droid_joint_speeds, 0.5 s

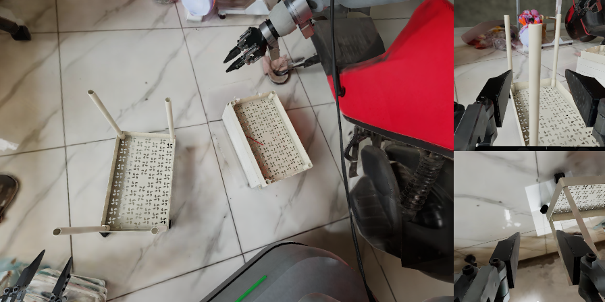R joints 32 50 -129 52 -82 -17 58, 562 -319 279, 16 66 -74, -90 41 17, 37. L joints 92 -55 -36 -79 -40 -35 62, 336 251 270, 65 -76 -2, -76 -65 1, 51. Camera 255 19 772, 16 -34 -93, -56 -80 19

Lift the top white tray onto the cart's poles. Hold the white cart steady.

[0.01, 0.00, -0.16, 0.05, -0.23, -0.13, -0.17, 0.64, -0.04, -0.12, -0.11, 0.03, 0.07, 0.05, 0.13, 0.50]
